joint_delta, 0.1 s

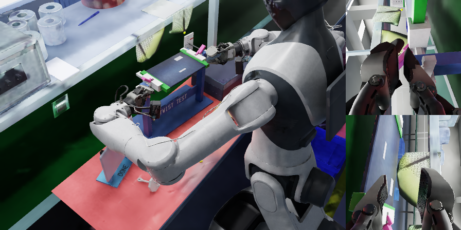R joints -69 -24 60 -130 -114 -12 -14, 374 -61 355, 45 89 -12, 14 6 99, 34. L joints 43 -24 -40 -79 111 15 72, 429 239 326, 15 -98 -9, 2 9 -100, 0. Camera -311 890 1140, 49 -52 -69, -73 -69 0

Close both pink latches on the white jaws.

R507522510530506503450499 L488499500506508484490500
